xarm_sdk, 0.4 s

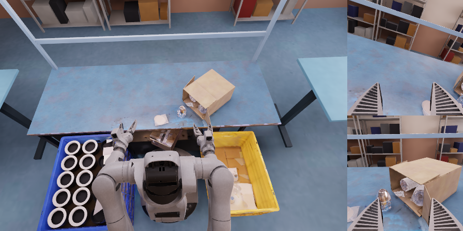R 366 -246 230, 94 2 -34, 1 -100 -1, 93. L 396 241 239, 93 -8 -37, 4 -95 29, 95. Camera -176 -38 1318, 50 -2 -87, -4 -100 0
right.set_servo_cartesian([366.4, -245.7, 229.8, -178.3, -70.2, -0.8])
right.set_gripper_position(657)
left.set_servo_cartesian([395.8, 241.0, 239.3, 141.4, -61.8, 37.4])
left.set_gripper_position(671)

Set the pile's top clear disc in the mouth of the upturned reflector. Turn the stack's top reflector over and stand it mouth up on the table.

right.set_servo_cartesian([379.0, -232.1, 220.5, -178.6, -72.8, 0.8])
right.set_gripper_position(663)
left.set_servo_cartesian([450.3, 213.8, 245.6, 151.3, -61.5, 19.8])
left.set_gripper_position(679)
